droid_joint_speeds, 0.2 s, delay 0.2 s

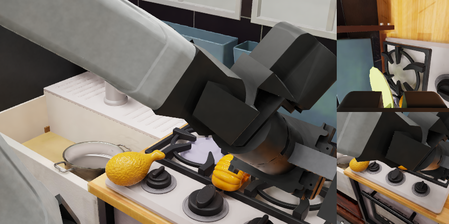R joints -31 67 31 -7 -22 72, 309 -66 89, 77 -2 -63, -63 4 -77, 3. Camera -146 -274 398, 69 56 -46, 63 -77 0

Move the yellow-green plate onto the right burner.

[-0.13, 0.42, 0.01, 0.26, -0.21, -0.18, 1.00]
